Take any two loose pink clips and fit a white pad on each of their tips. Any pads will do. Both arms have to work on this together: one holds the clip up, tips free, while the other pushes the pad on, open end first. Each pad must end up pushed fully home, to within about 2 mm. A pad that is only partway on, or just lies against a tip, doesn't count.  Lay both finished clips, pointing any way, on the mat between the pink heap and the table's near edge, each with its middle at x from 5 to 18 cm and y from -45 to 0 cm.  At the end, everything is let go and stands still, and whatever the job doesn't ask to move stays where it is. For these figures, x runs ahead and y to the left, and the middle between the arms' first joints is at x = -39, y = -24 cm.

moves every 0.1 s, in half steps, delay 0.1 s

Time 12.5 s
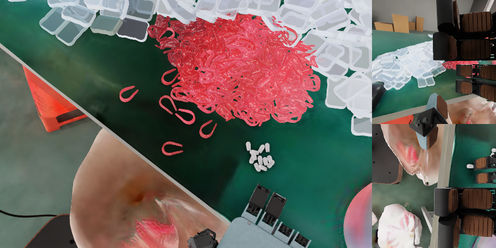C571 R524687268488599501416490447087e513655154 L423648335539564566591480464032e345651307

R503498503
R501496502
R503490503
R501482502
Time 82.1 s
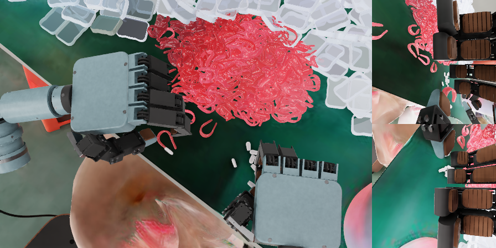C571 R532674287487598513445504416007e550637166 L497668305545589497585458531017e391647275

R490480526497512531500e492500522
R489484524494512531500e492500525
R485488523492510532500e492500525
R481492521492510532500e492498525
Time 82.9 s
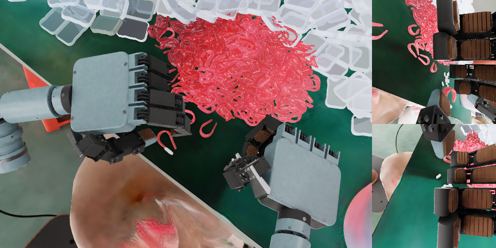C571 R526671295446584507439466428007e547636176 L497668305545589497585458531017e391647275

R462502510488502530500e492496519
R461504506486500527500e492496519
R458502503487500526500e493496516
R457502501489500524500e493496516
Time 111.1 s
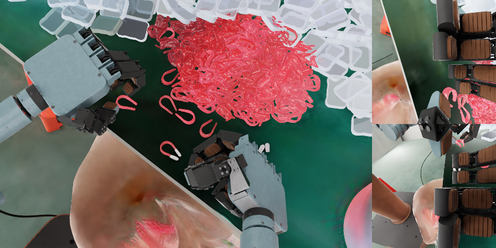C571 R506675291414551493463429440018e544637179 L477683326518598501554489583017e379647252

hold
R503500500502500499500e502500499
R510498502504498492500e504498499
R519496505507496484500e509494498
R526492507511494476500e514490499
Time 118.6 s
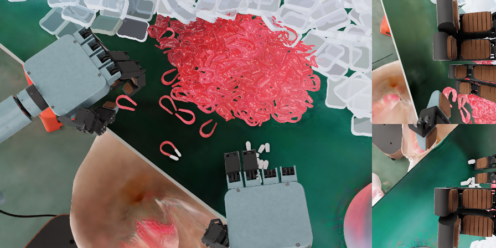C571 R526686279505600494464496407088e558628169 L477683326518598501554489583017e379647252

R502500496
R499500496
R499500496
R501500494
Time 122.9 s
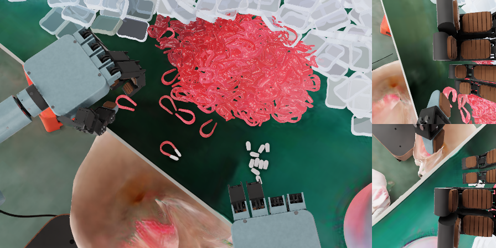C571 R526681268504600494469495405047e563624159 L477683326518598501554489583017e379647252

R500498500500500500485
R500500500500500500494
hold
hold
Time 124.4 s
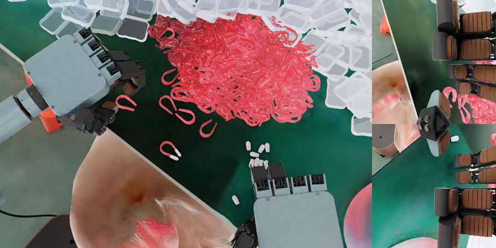C571 R534686280500600507467507406026e560624171 L477683326518598501554489583017e379647252

R498500530513480500500e484496550
R493500523510478497500e483496545
R489500514507478499500e482496541
R488500507503478497500e485496535
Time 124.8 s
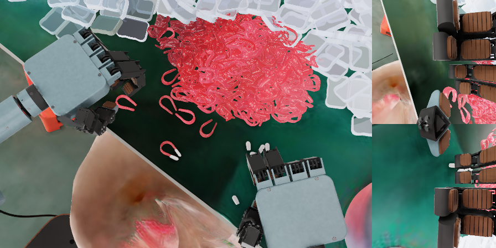C571 R534686286497599516481515403027e557623181 L477683326518598501554489583017e379647252

R490500503500480497500e486496530
R491500502500484497500e488498523
R496500501500490497500e491498515
Re495500507
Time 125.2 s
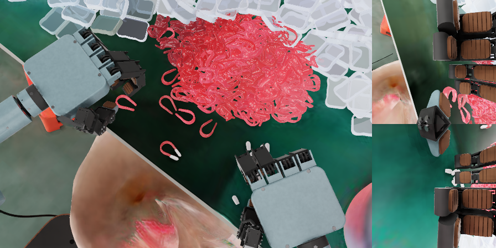C571 R531686286496599517494516402027e554622186 L477683326518598501554489583017e379647252

hold
hold
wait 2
R500502500
R500504500
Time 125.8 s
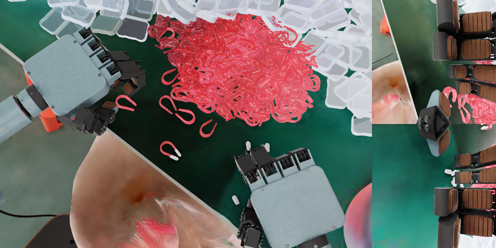C571 R531686287496599517495516401027e554622187 L477683326518598501554489583017e379647252

R498504501
R497506500
R499506498
R499506498
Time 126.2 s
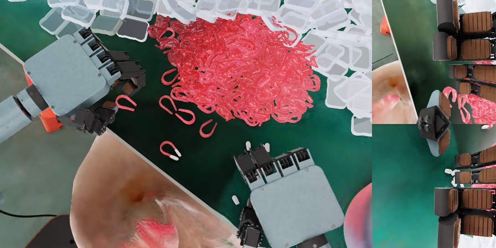C571 R531687287497599517495517402027e553623187 L477683326518598501554489583017e379647252

R498506501500500503500
R498504501
hold
hold
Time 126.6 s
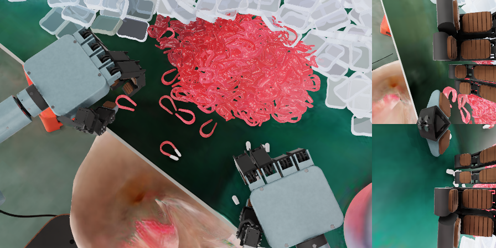C571 R531687287495598517495516401027e552624188 L477683326518598501554489583017e379647252

hold
hold
R500502500
R500504500
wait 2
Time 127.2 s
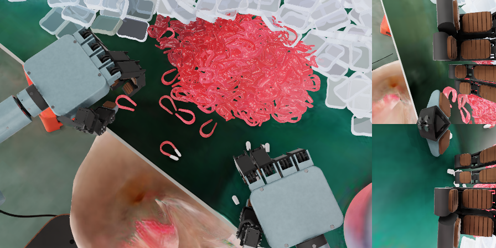C571 R531688287495598517495517401027e552624188 L477683326518598501554489583017e379647252

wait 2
R497500500
R493498501
R490500500
R490500500
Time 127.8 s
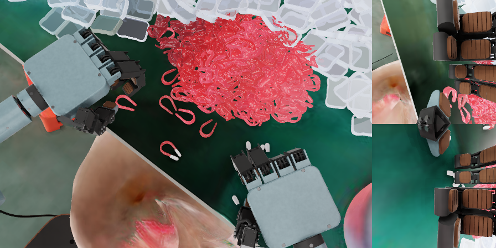C571 R530688287495598517495517401026e552624188 L477683326518598501554489583017e379647252

R490500500
R490500500
R490498500
R490498500
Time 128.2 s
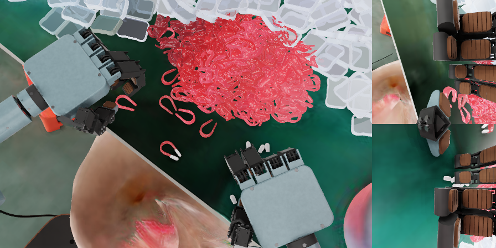C571 R527688287495598517496517401026e552624188 L477683326518598501554489583017e379647252

R490500500
R489500499
R489500499e501508489
R490500500e498508488
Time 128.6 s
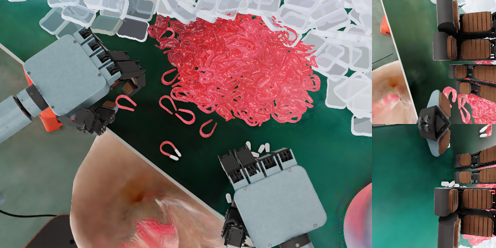C571 R525688287495598517496517401026e552624187 L477683326518598501554489583017e379647252

R490500500
R490498500
R493498501500506500500
R497500500500512500500
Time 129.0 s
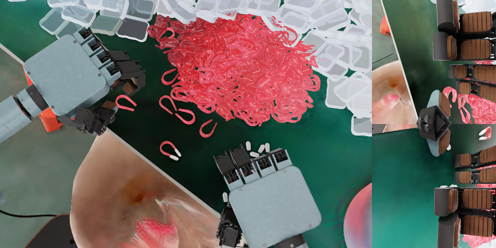C571 R523688287496598517495517402026e552626185 L477683326518598501554489583017e379647252

R496500498500514500500
R496500498500514500500
R496500498500514503500
R497500500500516503500
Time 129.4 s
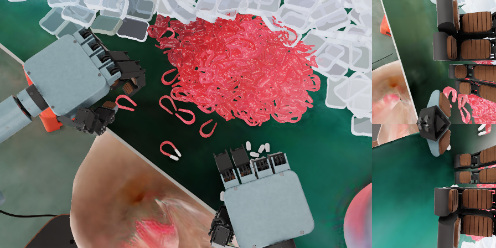C571 R523688287498598517485517403026e552628181 L477683326518598501554489583017e379647252

R496500498500518500500
R495500497501518502500
R496500498500516503500
R496500498498516501500
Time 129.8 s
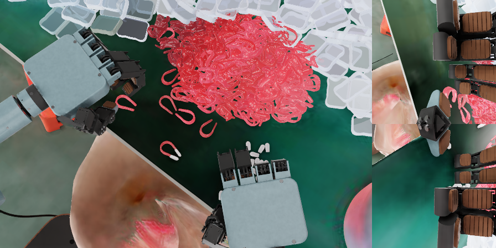C571 R523688287500598518472517406026e551633176 L477683326518598501554489583017e379647252

R494498499500516503500
R494498499500518503500
R494500499501518502500
R493500498500516503500
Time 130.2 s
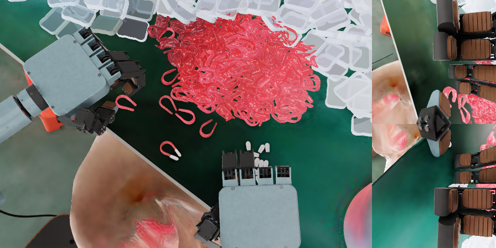C571 R523688286503598517459517410026e547638172 L477683326518598501554489583017e379647252

R493500498500516503500
R493500501501516502500
R493500501501516502500
R493500501500518503500
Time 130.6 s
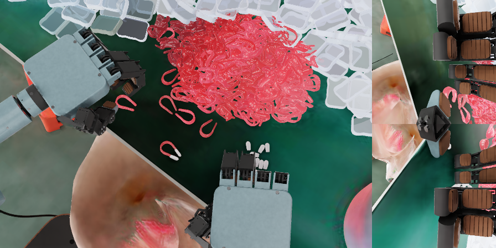C571 R523688286505598517448517416026e540643170 L477683326518598501554489583017e379647252

R494500499498518501500
R493500501500516503500
R493500501501524502500
R494500499501532502500
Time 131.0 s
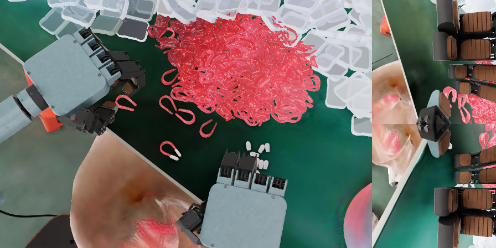C571 R522688286507598516436517425026e532647170 L477683326518598501554489583017e379647252

R490500500501534504500
R491498502501534502500
R491498502501534502500
R493498504500534503500
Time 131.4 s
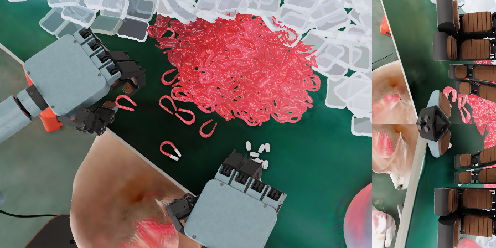C571 R522688286511598514419517444026e517650174 L477683326518598501554489583017e379647252

R493500504498526501500
R493498504500518500500
R496500501500518500500
R494500502501518502500
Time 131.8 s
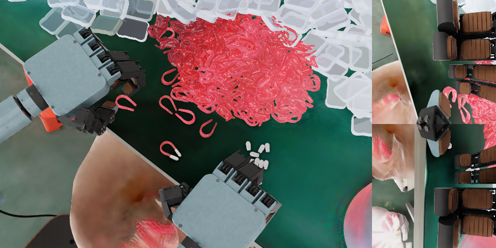C571 R521688286513598512410517460026e504649181 L477683326518598501554489583017e379647252

R495498504500514500500
R498498504499510498500
R498500504500510500500
R497500503500510500500
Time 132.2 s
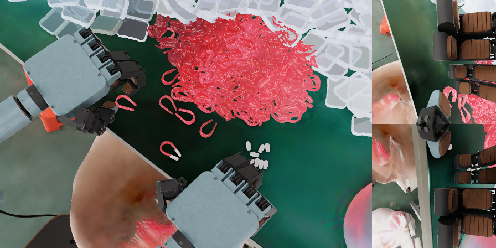C571 R521688286514598510406517470025e497646187 L477683326518598501554489583017e379647252

R497498505
R495500509500498500500
R498500507
R501500504
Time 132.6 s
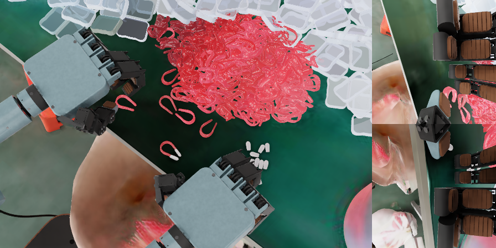C571 R520688288515598510405517472025e494644190 L477683326518598501554489583017e379647252

R501500504
Re511500501
Re512502498
R497498497
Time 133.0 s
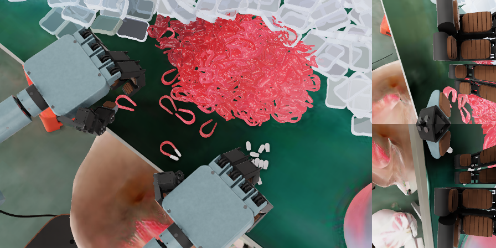C571 R520688288514598510405517472026e495643191 L477683326518598501554489583017e379647252

R498498494
R499498496
R500494497
R500490497
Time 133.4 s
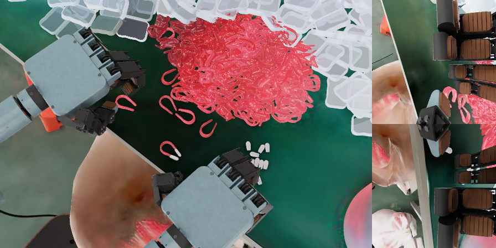C571 R519688288514598510406517472027e496644190 L477683326518598501554489583017e379647252

R499484498
R500480500
R500488500
hold
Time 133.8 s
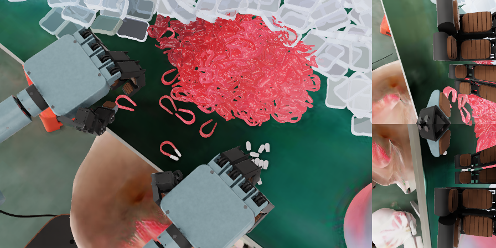C571 R519684288514598510406517472027e498645189 L477683326518598501554489583017e379647252

hold
hold
R499494508502494499500e509502498
R498476530510486497500e526502500
R498454551521474494500e544500503
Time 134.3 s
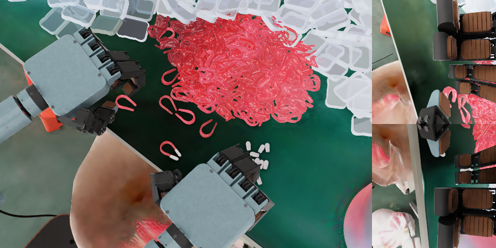C571 R519683289514598513407518469027e500645188 L477683326518598501554489583017e379647252

R491436564525460487500e562498503
R481432565526452484500e576492505
R469438557523444484500e588486506
R462452542516438482500e598478503
